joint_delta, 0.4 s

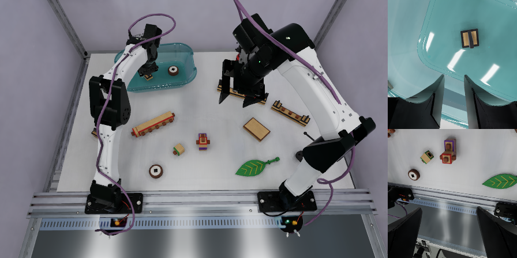R joints 33 96 117 -90 -6 38, 240 -98 297, 22 29 -93, -1 -95 -30, 73. L joints -15 135 124 -53 -28 -36, 532 228 98, 48 35 -80, 49 -87 -9, 27. Camera -165 17 872, 48 0 -88, -1 -100 -1

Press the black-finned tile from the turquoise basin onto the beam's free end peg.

R500500500500500500501 L482528522554437431499
